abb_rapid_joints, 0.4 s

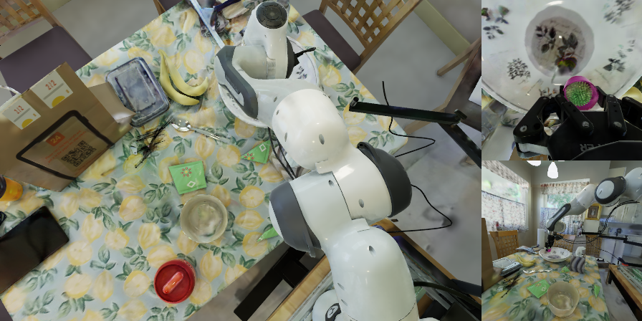R joints -24 56 -8 -75 17 142 -29, 684 -379 96, 19 -3 -98, 20 98 1, 58. Camera 364 -5 1060, 13 -14 -98, -73 -68 0
MoveAbsJ [-24.1,56.4,-7.6,-75.5,17.3,141.5,-29.2], vmax, fine, tool0;
g_MoveTo 57.9;

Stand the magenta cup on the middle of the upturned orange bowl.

MoveAbsJ [-18.6,41.2,-8.1,-98.3,16.5,148.5,-29.5], vmax, fine, tool0;
g_MoveTo 17.3;
